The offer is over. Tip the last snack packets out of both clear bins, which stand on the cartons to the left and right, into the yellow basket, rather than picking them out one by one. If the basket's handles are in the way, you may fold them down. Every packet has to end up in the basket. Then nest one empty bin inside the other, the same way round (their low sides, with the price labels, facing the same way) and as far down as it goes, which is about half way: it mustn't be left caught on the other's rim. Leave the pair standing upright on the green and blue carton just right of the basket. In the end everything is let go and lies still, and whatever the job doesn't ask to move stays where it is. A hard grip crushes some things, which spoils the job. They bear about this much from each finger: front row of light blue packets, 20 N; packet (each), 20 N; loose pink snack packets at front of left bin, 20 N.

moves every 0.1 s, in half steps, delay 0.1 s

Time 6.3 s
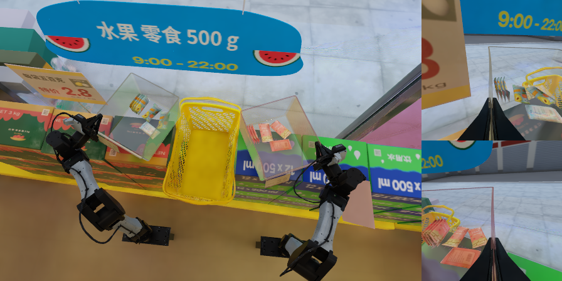C570 R601749340468507595595507531003 L386747370553506585585492448003

R491478493504496502498 L511472487504506502498
R494492497 L509478489504504504498
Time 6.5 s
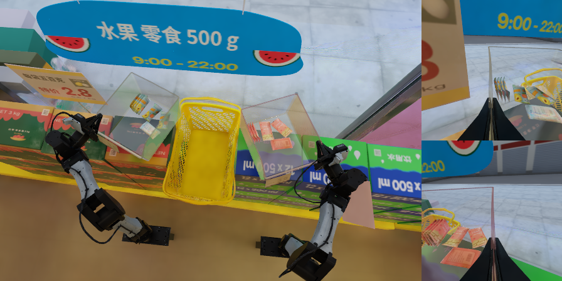C570 R600746339468506595595508532003 L387745369555505584584492446003

R494496499 L505484491504502504498
R496498498 L502494496
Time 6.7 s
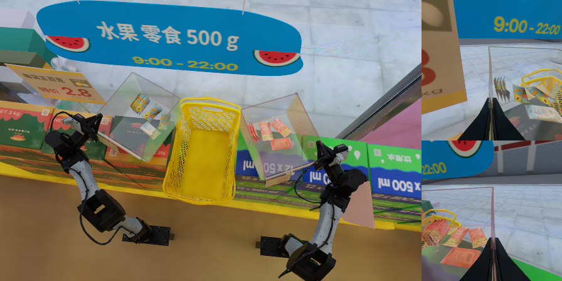C570 R600746339467506594594508532003 L388743369555504583583493445003

L498502500
L496506502
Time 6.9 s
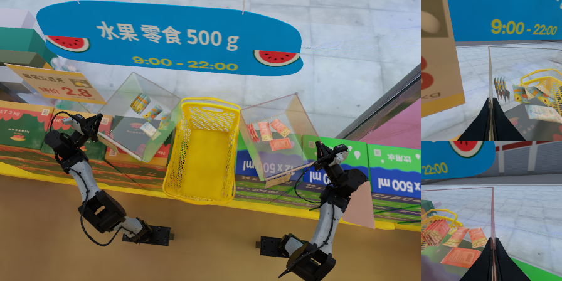C570 R600746339466505594594508533003 L388743368556504583583494444003

L494508505
L494506505
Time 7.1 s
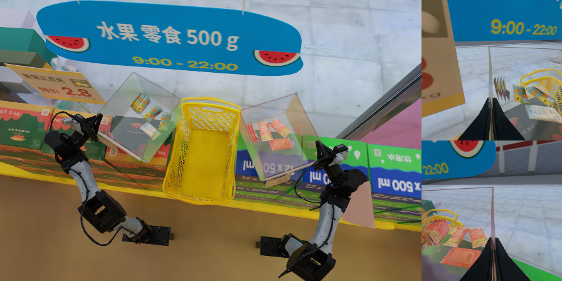C570 R600746339466505594594508533003 L388743368556504583583494444003

L494506503
L494506503
L496506504
L496506504
L496506502
L496506502
L498506502
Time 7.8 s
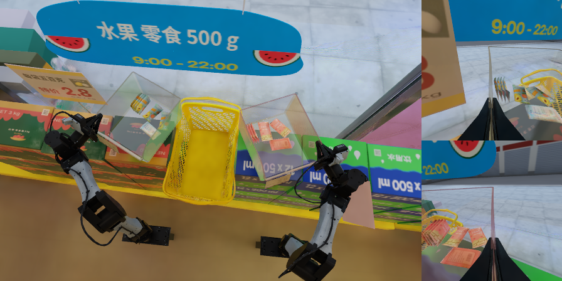C570 R600746339466505594594508533003 L388743368555504583583494445003

L498506502
L498506502
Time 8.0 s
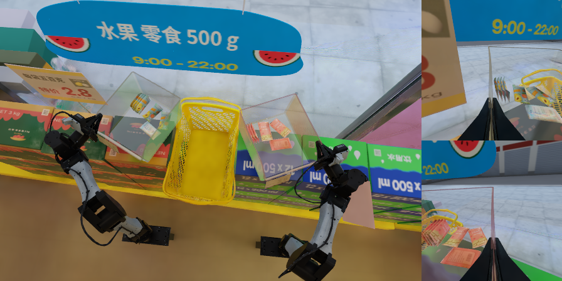C570 R600746339466505594594507533003 L388743369555504583583494445003

L500506500
L500506500
R496496498502500496498 L500506498
R492490497501502494498 L499506494500498498498
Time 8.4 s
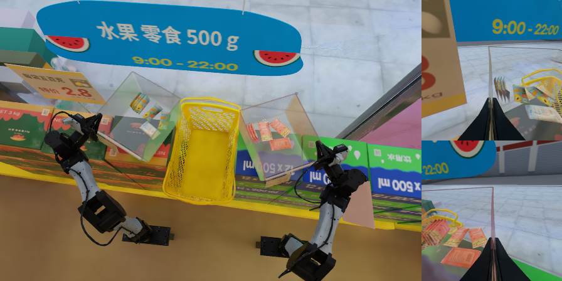C570 R599746339466505594594506533003 L388743369555504583584495445003

R471464491506504483498 L498506478498490498498
R452442485507508475498 L496512460496482496498
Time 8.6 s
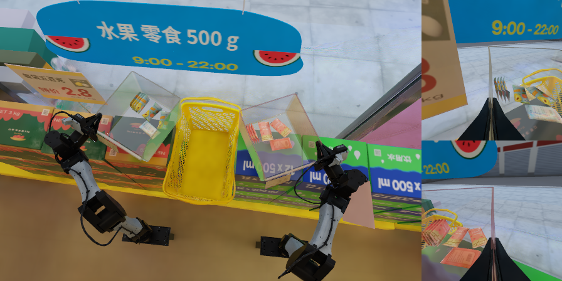C570 R599745338467506594594505532003 L388743368554504584584497446003

R423412478513512458498 L493512436496472496498
R407390474518514448498 L489502421500466498498
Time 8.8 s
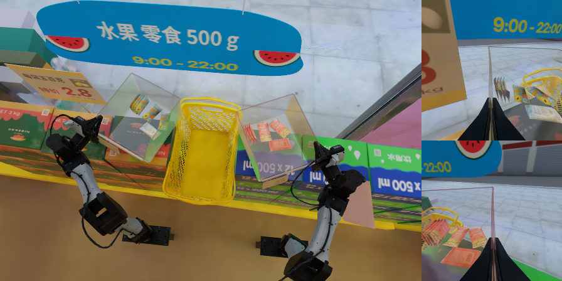C570 R589737335468508595595494532003 L388745363548505588588495453003

R398386471523518437498 L485502421500464498498
R402392471525522433498 L484508427500466496498
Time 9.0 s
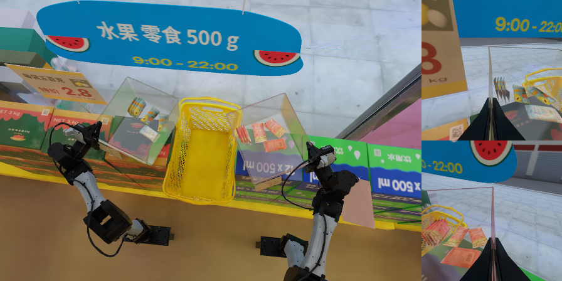C570 R577728332468508594592479533003 L387744356540504592592497460003

R411410476523528431498 L486518445497470494498
R421424481521532431498 L485524457495474494498
